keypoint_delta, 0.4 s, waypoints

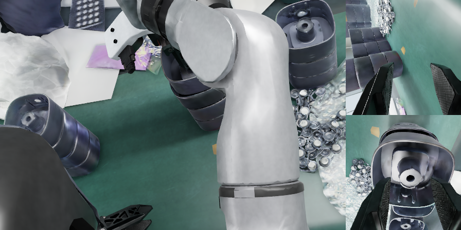R -160 527 374, 1 100 0, -28 0 96, 41. L -263 635 168, 75 46 46, -39 89 -25, 39. Camera 702, -29 84 45, 94 33 0

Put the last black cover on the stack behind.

R548468475502500495499500503 L500500500498504499502496501
